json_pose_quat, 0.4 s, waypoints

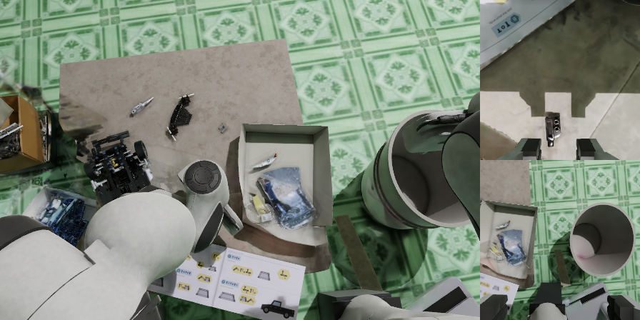R 317 -357 439, 1 -2 -100, 1 -100 2, 78. L 325 54 38, 0 0 -100, 81 58 -1, 27. Camera 150 -1 989, 29 -2 -96, -8 -100 0
{"right": {"position": [0.317, -0.357, 0.439], "rotation": [0.008, 1.000, 0.005, 0.005], "gripper": 0.078}, "left": {"position": [0.325, 0.054, 0.038], "rotation": [0.001, -0.457, -0.889, 0.003], "gripper": 0.027}}

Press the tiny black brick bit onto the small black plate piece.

{"left": {"position": [0.374, 0.065, 0.057], "rotation": [-0.001, -0.636, -0.772, 0.003], "gripper": 0.028}}
